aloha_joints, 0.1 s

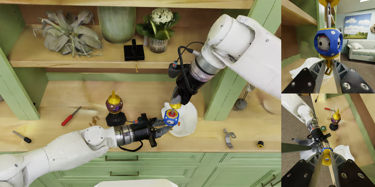R joints 44 -46 -36 -83 59 43 73, 468 -143 320, 9 36 -93, 96 -28 -1, 20. L joints 30 -54 5 -83 -67 -23 -24, 465 -144 162, 24 -97 -2, -97 -24 1, 14. Camera 2 2 909, 65 -4 -76, -3 -100 2
[0.517, -0.945, 0.083, -1.441, -1.165, -0.397, -0.411, 0.16, 0.762, -0.799, -0.627, -1.449, 1.022, 0.746, 1.266, 0.23]

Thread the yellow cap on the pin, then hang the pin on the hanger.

[0.517, -0.945, 0.083, -1.441, -1.165, -0.397, -0.411, 0.00, 0.788, -0.816, -0.659, -1.457, 1.053, 0.729, 1.249, 0.09]
